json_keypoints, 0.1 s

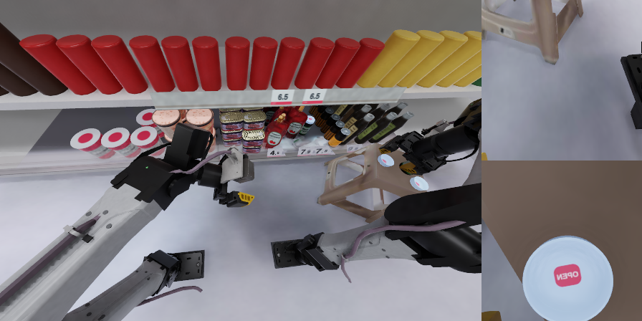R 254 -542 199, 21 -21 -95, -85 -53 -7, 61. L 198 -37 222, -10 -90 -43, -99 10 1, 69. Camera 77 11 572, 48 -8 -87, -9 -100 4
{"right": {"points": [228.3, -516.4, 313.5, 288.4, -520.6, 202.1, 219.7, -563.6, 196.2]}, "left": {"points": [209.6, 70.4, 273.8, 153.1, -32.5, 222.6, 242.1, -41.8, 221.3]}}

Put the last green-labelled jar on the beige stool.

{"right": {"points": [231.4, -499.9, 345.3, 297.7, -506.2, 237.4, 230.4, -552.2, 229.8]}, "left": {"points": [209.6, 70.4, 273.8, 153.1, -32.6, 222.9, 242.1, -41.8, 221.4]}}
